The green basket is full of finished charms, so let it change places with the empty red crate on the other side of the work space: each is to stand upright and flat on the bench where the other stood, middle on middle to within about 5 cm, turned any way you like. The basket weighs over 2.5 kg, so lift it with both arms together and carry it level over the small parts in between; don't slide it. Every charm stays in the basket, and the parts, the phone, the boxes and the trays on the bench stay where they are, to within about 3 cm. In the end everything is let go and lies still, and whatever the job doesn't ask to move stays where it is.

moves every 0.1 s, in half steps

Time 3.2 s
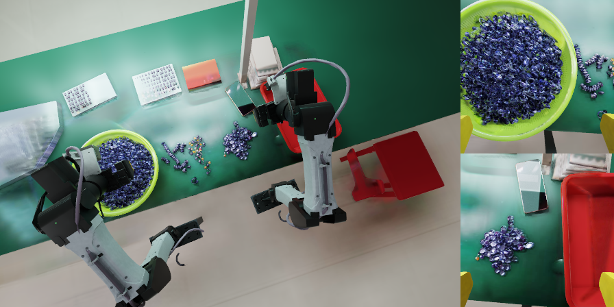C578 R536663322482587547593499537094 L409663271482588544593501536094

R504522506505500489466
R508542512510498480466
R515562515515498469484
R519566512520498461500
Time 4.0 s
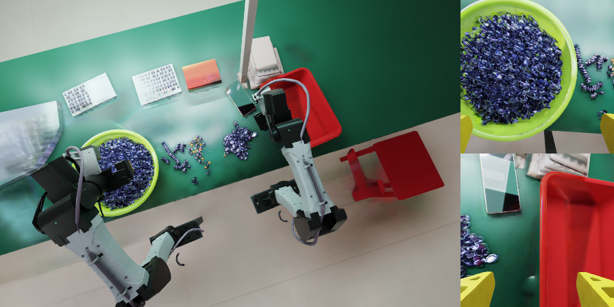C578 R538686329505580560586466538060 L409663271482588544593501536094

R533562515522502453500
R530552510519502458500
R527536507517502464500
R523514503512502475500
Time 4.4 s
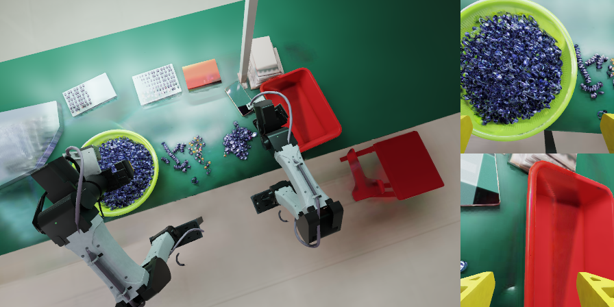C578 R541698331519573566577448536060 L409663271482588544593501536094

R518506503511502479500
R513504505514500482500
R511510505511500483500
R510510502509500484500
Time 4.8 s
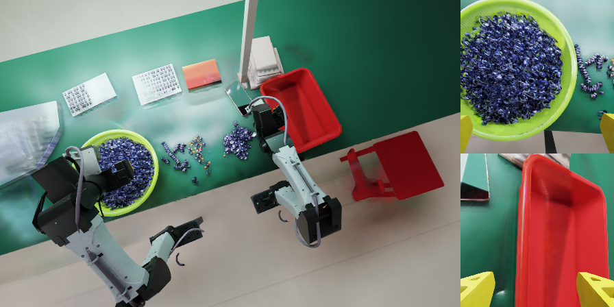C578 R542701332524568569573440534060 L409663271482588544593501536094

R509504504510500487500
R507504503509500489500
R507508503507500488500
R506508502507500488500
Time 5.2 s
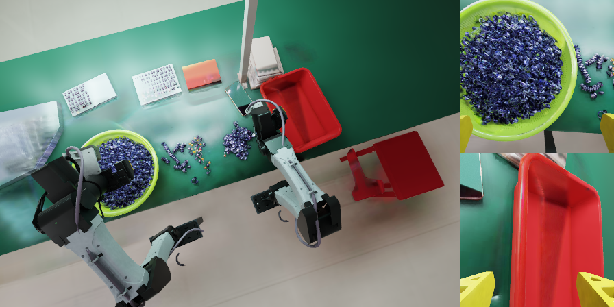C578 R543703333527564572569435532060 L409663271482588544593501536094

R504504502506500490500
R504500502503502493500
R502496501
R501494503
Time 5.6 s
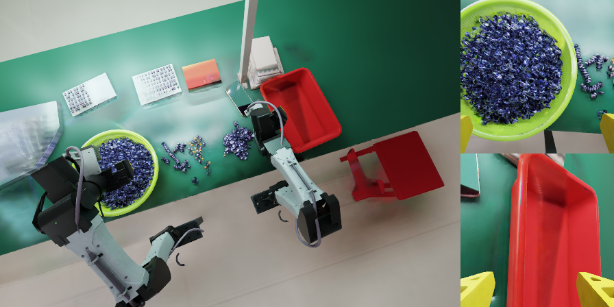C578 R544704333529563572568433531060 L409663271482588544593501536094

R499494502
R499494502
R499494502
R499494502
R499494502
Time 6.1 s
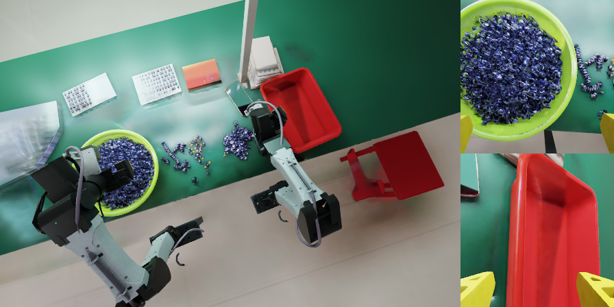C578 R544704333529563572567433531060 L409663271482588544593501536094

R499496502
R501496503
R499496502
hold
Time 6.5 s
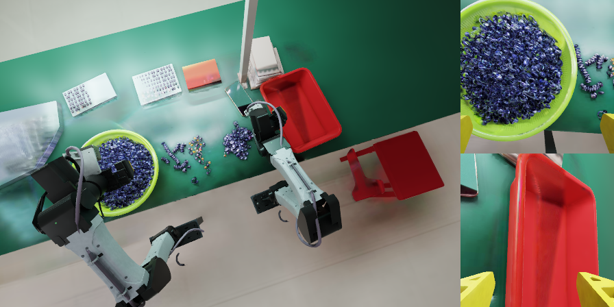C578 R544704333530562572567432531060 L409663271482588544593501536094

hold
R499496502
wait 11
R506526507497500514500
R512552513491500527500
R518584509483498536500
R517604501477496540500
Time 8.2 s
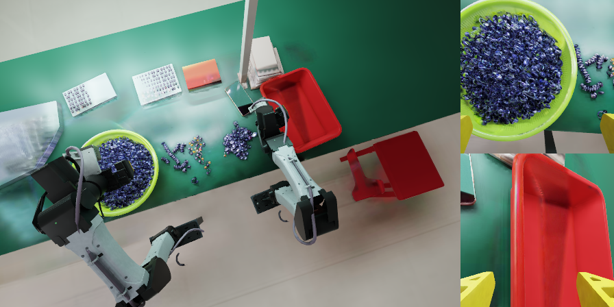C578 R546709336524565572575440529060 L409663271482588544593501536094

R504582495480494533500
R499570493483492532500
R500562496485494531500
R506566492484496528500
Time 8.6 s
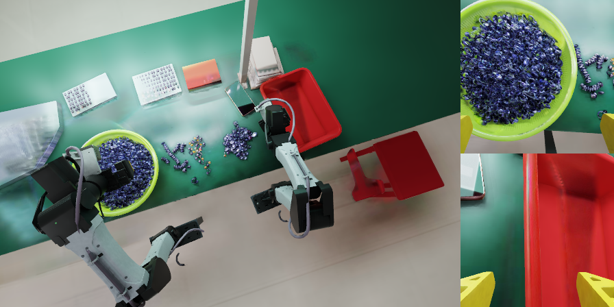C578 R548718337514572568582454532060 L409663271482588544593501536094

R502560490486494524500
R500550489489494517500
R502542490491496511500
R503540488493496508500
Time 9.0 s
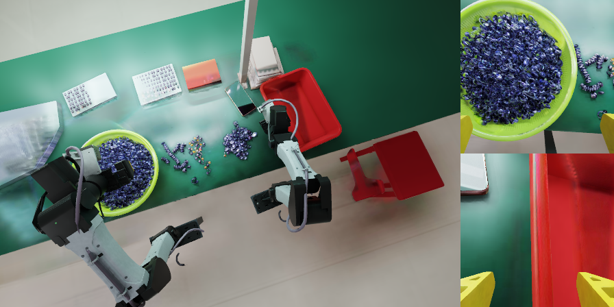C578 R549723338509575566585460534060 L409663271482588544593501536094

R505538487493496506500
R507538488492496503500
R505534487492496503500
R505532487493496501500
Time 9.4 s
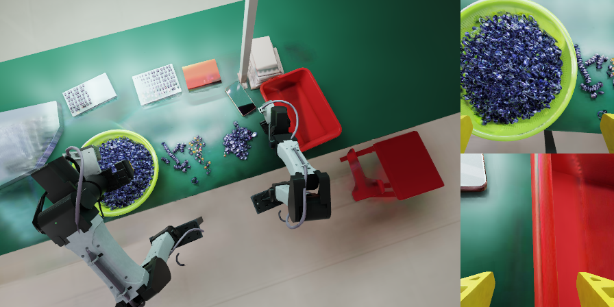C578 R549725338508575566586461534060 L409663271482588544593501536094

R505530487493496501500
R506526485493496501460
R506524485493496501460
R503520486493496501461
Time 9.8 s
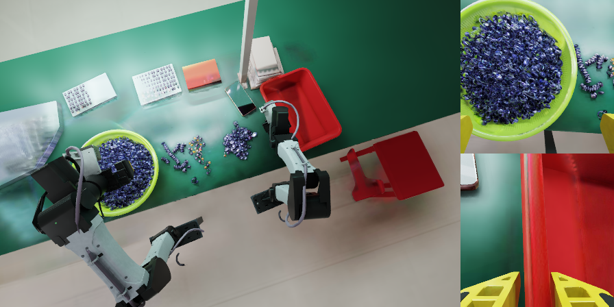C578 R551726339510574567586460532018 L409663271482588544593501536094

R494524482490494503479
R492524482490492504485
R492524482490494504485
R492524482491494505485
R492524482491494505490
R492526482490494504490
R492526482490494504490
R492524482491494505490
R492524482490494504490
R492526482490494504490
R492524482491494505490
R492524482491494505490
R492510482490494504490
R492494482490494504490
R495468487491494505490
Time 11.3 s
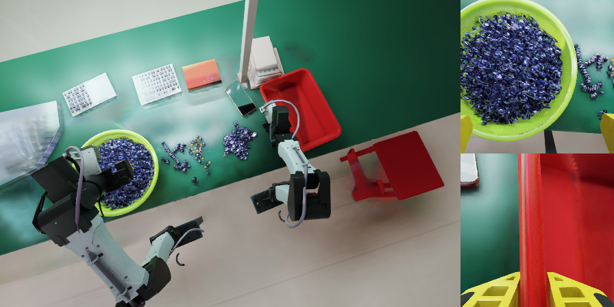C578 R551726337509576564586462534016 L409663271482588544593501536094

R498446495494494504490
R501418507500494504490
R507394520507494503490
R531388530512496503490
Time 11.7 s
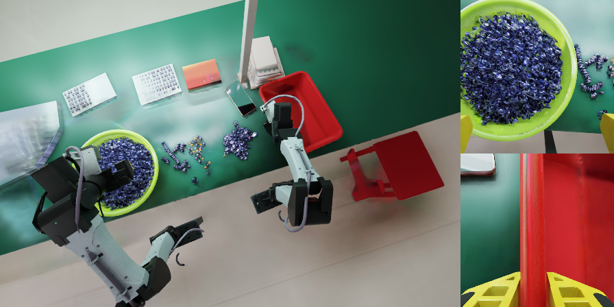C578 R550720334505583555587469539016 L409663271482588544593501536094

R554384542518498499490
R575402548519500497490
R584422547518498494490
R559446535513494495490
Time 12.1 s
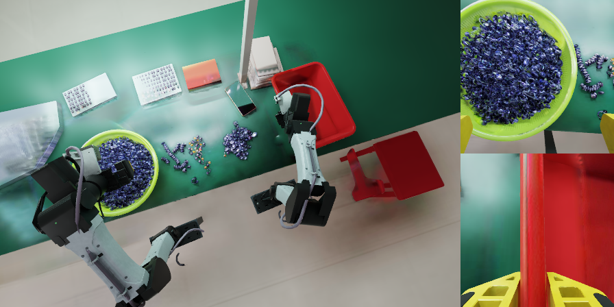C578 R562710339507581559589469533016 L409663271482588544593501536094

R558464532509494493490
R565470535507496494490
R557466534509496495490
R567462536511498494490
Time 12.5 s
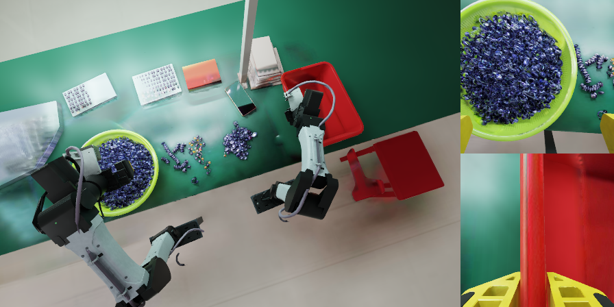C578 R570711342507582557590470531016 L409663271482588544593501536094

R573462538512498492490
R586464544512502492490
R594464545512504492490
R596462546512502492490
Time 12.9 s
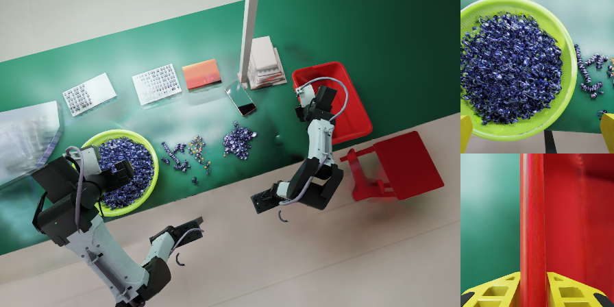C578 R582712345510583555592471526016 L409663271482588544593501536094

R596460546515500491490
R596460546515498491490
R597462544513498490490
R598462540513496490490
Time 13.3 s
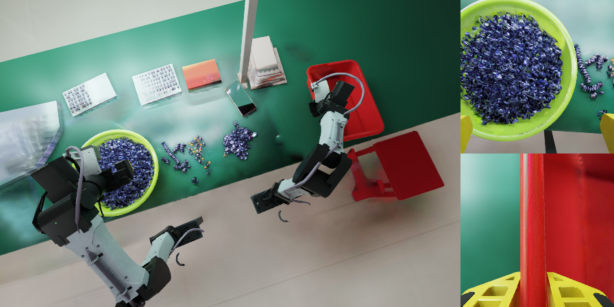C578 R597713350513582555593471521016 L409663271482588544593501536094

R598462536513494490490
R597464531513492490490
R597464531510490491490
R596466529510490491490
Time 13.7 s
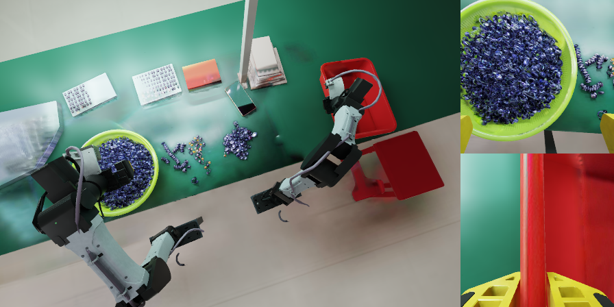C578 R611714354514582556594471519016 L409663271482588544593501536094

R596464529510488491490
R596464529513488490490
R598462529513488490490
R598462529513488490490
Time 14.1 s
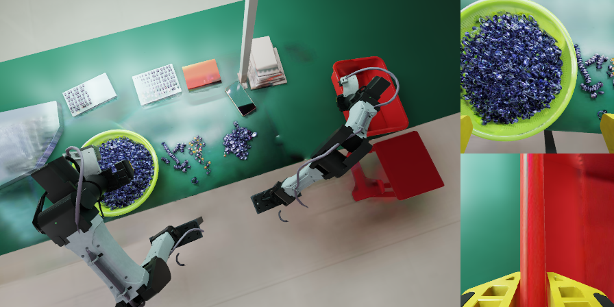C578 R626715357514582556594472519016 L409663271482588544593501536094

R597464527513488490490
R595472526513488490490
R593480525511490489490
R576502520511490489490
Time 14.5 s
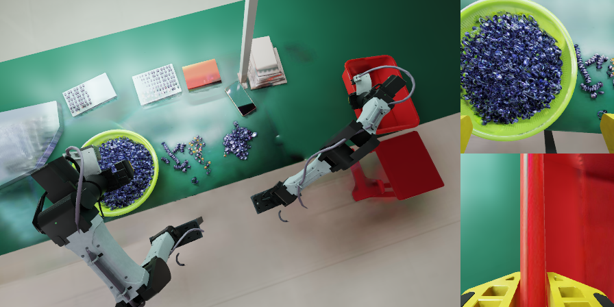C578 R639718359514582556594471519016 L409663271482588544593501536094

R559518515510490491490
R539508511512488492490
R526504511512490492490
R520514504509492493490
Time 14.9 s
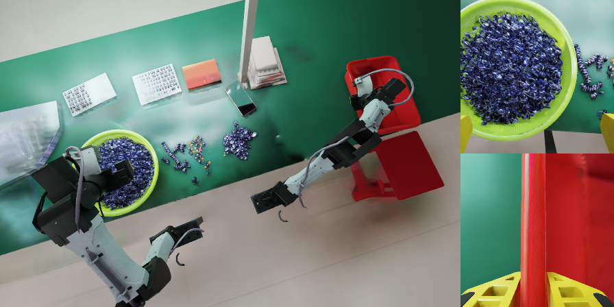C578 R644723361515580558593469520016 L409663271482588544593501536094

R513512499509492495490
R505520489505492498490
R502526486504492500490
R501526483504494502490
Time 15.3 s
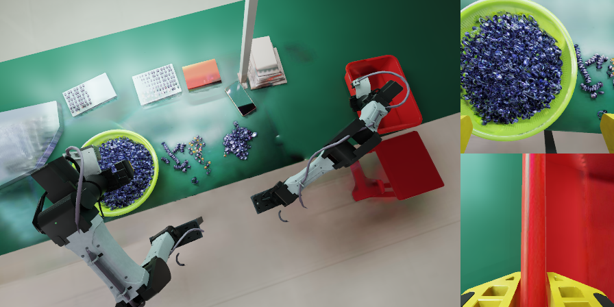C578 R645726362516579559592465521016 L409663271482588544593501536094

R501518483503496503490
R499524480
R498530480
R496536477500496504490
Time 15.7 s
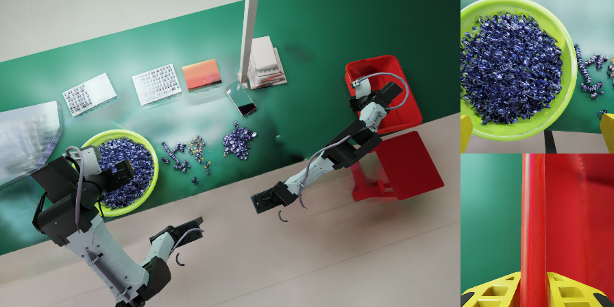C578 R645726362517577562591464520016 L409663271482588544593501536094

R497540475498496506490
R496546472495498507490
R496548472493498506490
R496548472493498506490
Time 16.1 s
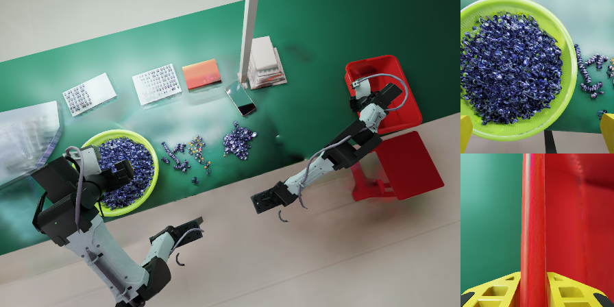C578 R645726362517576563591463520016 L409663271482588544593501536094

R496546472493498506490
R494546472493498508490
R496546472491500507490
R496546472491500507490
R496546472491498507490
R496546472491498507490
R496546472491500507490
R498528484493500506514
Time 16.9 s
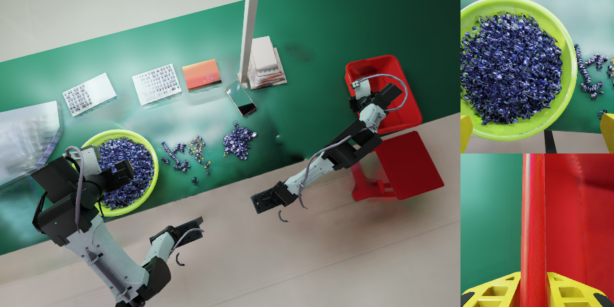C578 R645726362517575564591463520016 L409663271482588544593501536094

R498510495494500504512
R499510493494500504540
R502506496498498504540
R505504498501498503525
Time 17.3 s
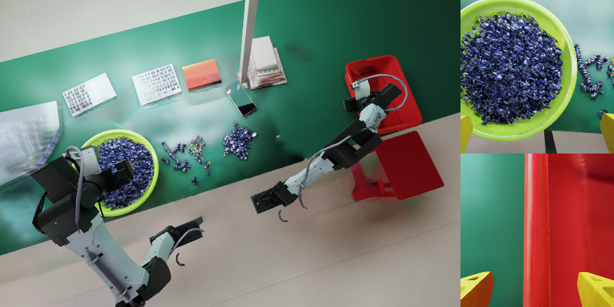C578 R645727361517577562591464520064 L409663271482588544593501536094

R503504499501498503506
R502504501
R503504499
R503504499
R499486497 L487506499503498499460
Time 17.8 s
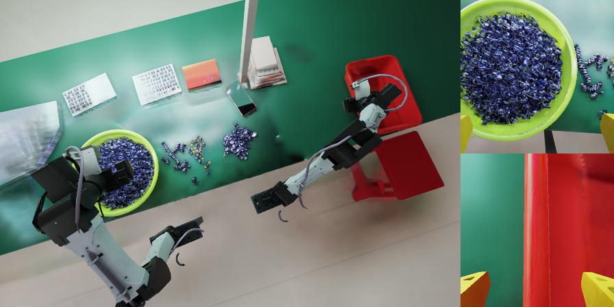C578 R645727361517577561591464520067 L409663271482588544593501536083

R494470498 L476512496503498497460
R490442498500498504500 L457522495507496494476
R489414500 L446526495510498491494
R483388504505498498500 L449528498510500491500
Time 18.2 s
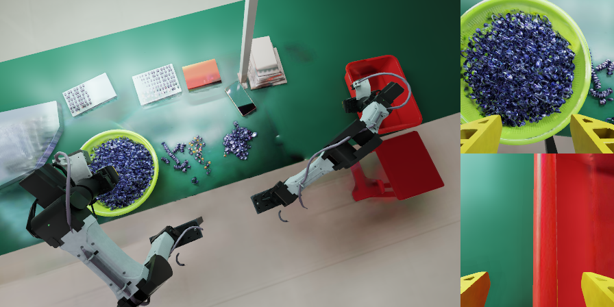C578 R643725359513581557593470521067 L400667268480587545591499542049

R472372504509498495500 L456526502510504491500
R465362505511498494500 L462524504510506491500
R475388507511498494500 L478516506509506493500
R460412499510496497480 L475516507509506493500
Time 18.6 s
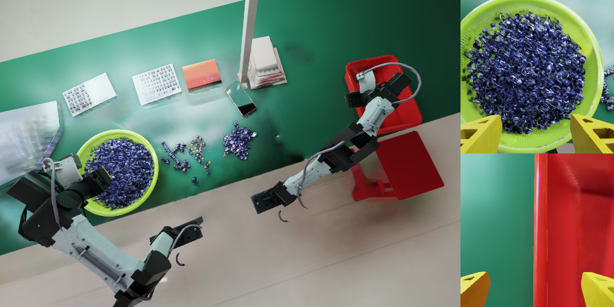C578 R638710360514580559592467521062 L394670267482586548590495543049

R440432488506496502480 L469518507509504493500
R419440482501496507491 L460522503510502491500
R407454479503494510500 L460526503510502491500
R404470476502496512500 L460524503512502492500
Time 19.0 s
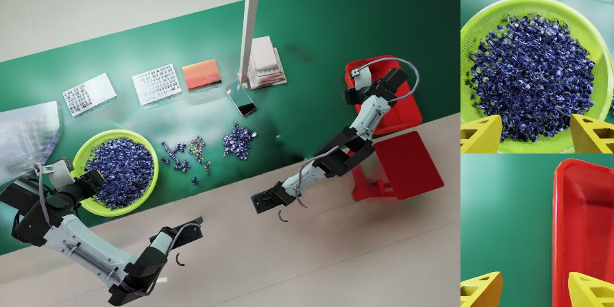C578 R627703358512580559592469523048 L386674266484585550589491545049

R404484471499496513500 L460522503512502492500
R404488471499496513500 L458522502513502490500
R405486474502496512500 L457522504512502492500
R406484472502498512500 L457522504512502492500
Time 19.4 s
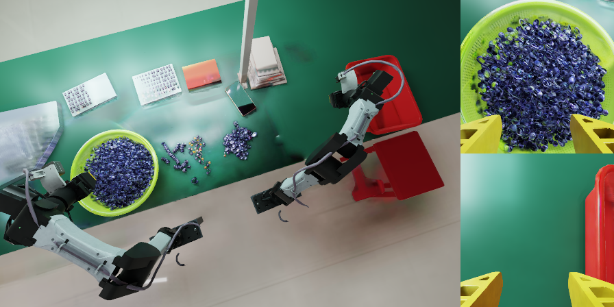C578 R612703354506582557593475526048 L378678265486584553587486547049

R407484473502498512500 L459520505512502492500
R407486475502498512500 L457520504512500492500
R407488473502498512500 L455518505513500495500
R407490473502498512500 L453514504515500495500
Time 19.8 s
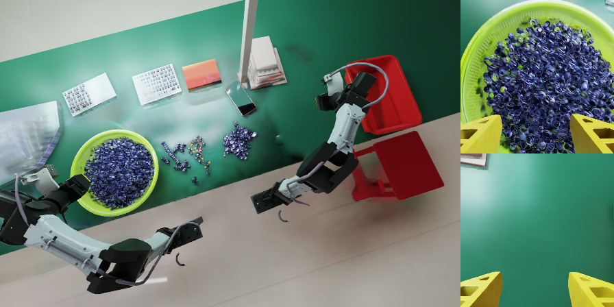C578 R598702351501582557594479528048 L371683264488583555585480548049

R407490473500498511500 L452512502515500495500
R409490474500498511500 L451510504515500495500
R408492471500498511500 L448504507516500498500
R410496467499500513500 L445498508517500501500
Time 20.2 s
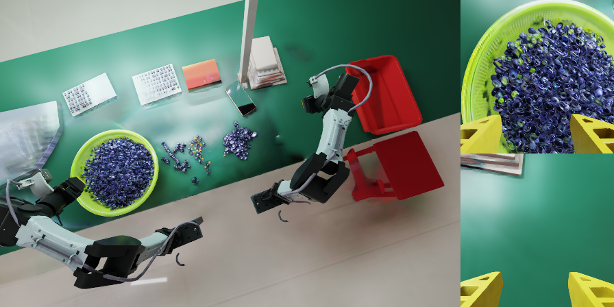C578 R583701348497583556594483530048 L364688263491582557583474550049

R410498467499500513500 L445496508517500501500
R411498468499500513500 L444498505517500501500
R411498468497500512500 L443500507515500500500
R411498468497500512500 L444500505515500500500
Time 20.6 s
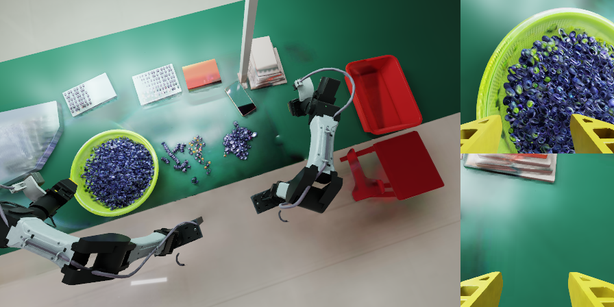C578 R568700345493582556594487532048 L356691262492580560580470551049

R411500468497502514500 L444500505517500501500
R412502466497502514500 L442500504517498501500
R415504465495502513500 L442500504517498501500
R415504465495502513500 L442500504515498500500
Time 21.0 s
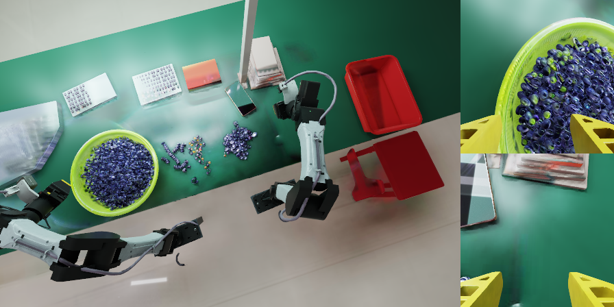C578 R553700342487582555593491534048 L349695261493577563578465552049

R416504463495502513500 L442502504515498500500
R417506464495504513500 L442502504515498500500
R419506465493504512500 L448508500518498499500
R421506466493504512500 L451512497518498499500
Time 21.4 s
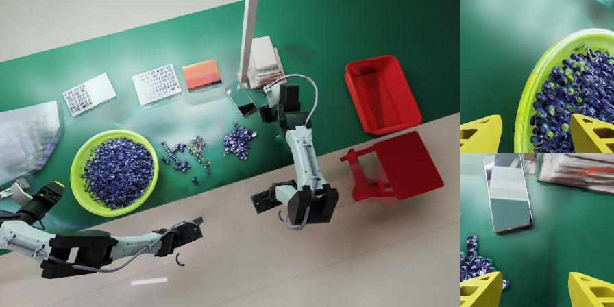C578 R538699338482582554593496537048 L341699260494575566575460552049

R421506466493504512500 L454514496518496499500
R422506464495504513500 L471514497514498502500
R423506466495504511500 L489512495512500503500
R424504469495504511500 L507516494511502500500
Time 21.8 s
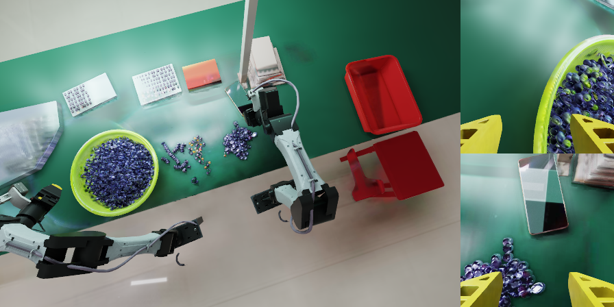C578 R523700334477582552592502539048 L337703258492573568574458553049

R423502471495504511500 L518520492509502499500
R425504472495504511500 L519510495508502501500
R424504475495506511500 L521496496507502503500
R425506478494506510500 L516480498508502507500
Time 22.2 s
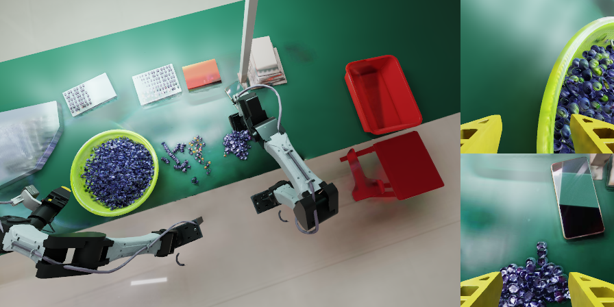C578 R509700329472582551591507540048 L340710257495573568572455553049

R422508479494504510500 L512474498509502510500
R423500483496504509500 L509476499509502510500
R419492486498504510500 L506478500508502507500
R416488489497504512500 L504476502508502506500
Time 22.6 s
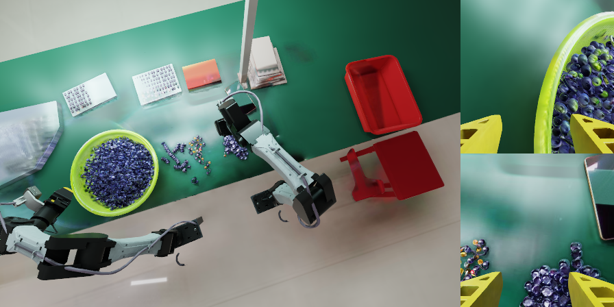C578 R495701325468582548590511541048 L342711256494573568573456553049

R418490490497504512500 L501474503508502506500
R417490487497504512500 L501474503508502507500
R417492487498504510500 L501474503508502507500
R417490487498504510500 L501474503508502506500
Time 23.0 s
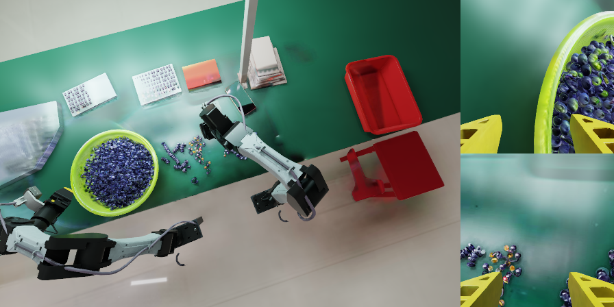C578 R480701322464581546589516542048 L342711256495573568573456553049

R416492489497504512500 L499472502508502507500
R416492489497502512500 L499472502508502507500
R415492487497502512500 L499472502508502507500
R415492485498502510500 L498472504508502507500
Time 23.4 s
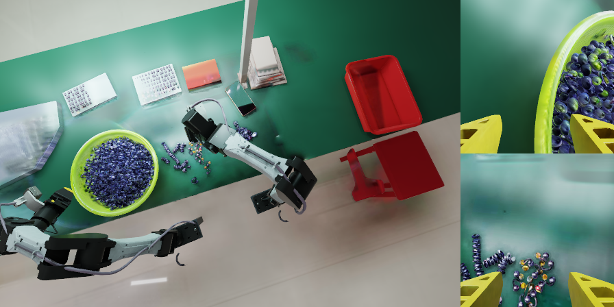C578 R466701319460580545588521542048 L342711256494573569573456552049

R413492486498502510500 L498472504508502506500
R415492487498502510500 L501476503507502505500
R415494487498500510500 L498480504507502505500
R413494486498500510500 L499480502505502504500
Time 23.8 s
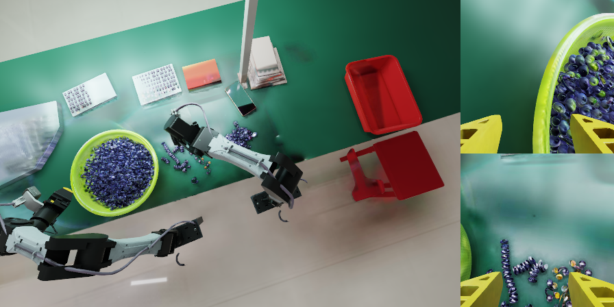C578 R452701315456579543587525543048 L342710256494572569574456551049

R413494486498500510500 L499480502505500504500
R413496486498500510500 L499480502505500504500
R413496486498500510500 L499480502505500504500
R413496486498500510500 L499480502505500504500
